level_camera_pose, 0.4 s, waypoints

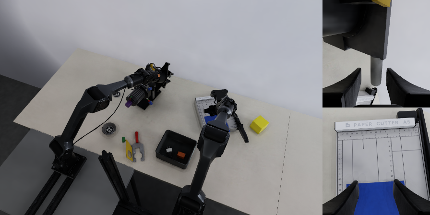R 290 1064 725, -6 89 46, 99 1 11, 51. L 45 1005 913, 57 60 56, 36 -80 48, 37. Camera 1154, 0 82 58, 100 0 0
R572766431494589546599501511051 L511751478557560556536420548037

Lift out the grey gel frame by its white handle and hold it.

R572766431494589546599501511050 L511751479557560556535420549036
